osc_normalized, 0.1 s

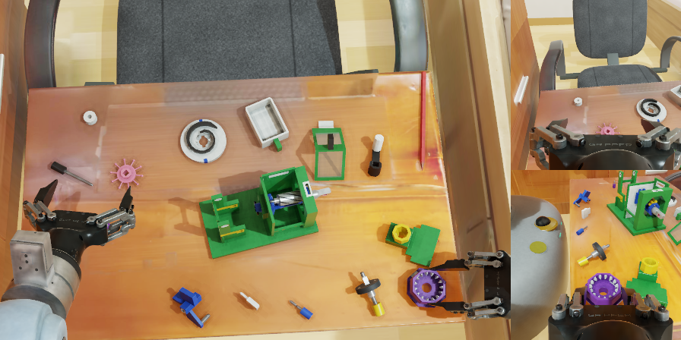R 252 -276 31, 11 79 -61, 99 -14 0, 50. L 408 210 131, 79 -13 -60, -15 -99 2, 104. Camera 102 -2 1099, 31 -2 -95, -5 -100 0

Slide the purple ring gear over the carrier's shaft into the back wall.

[0.003, -0.002, 0.055, 0.000, 0.000, 0.000, 0.25, 0.000, 0.000, 0.000, 0.000, 0.000, 0.000, -1.00]
